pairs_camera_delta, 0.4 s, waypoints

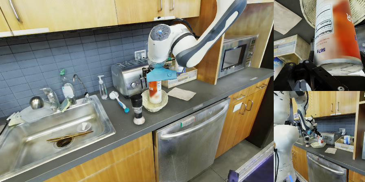R 105 -80 781, 7 37 93, -99 10 3, 76. Camera 450, -10 -89 -44

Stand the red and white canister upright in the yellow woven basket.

position x=+1 y=+4 z=+0 rotation rx=-0.4 ry=+0.0 rz=+0.2 grip=+11
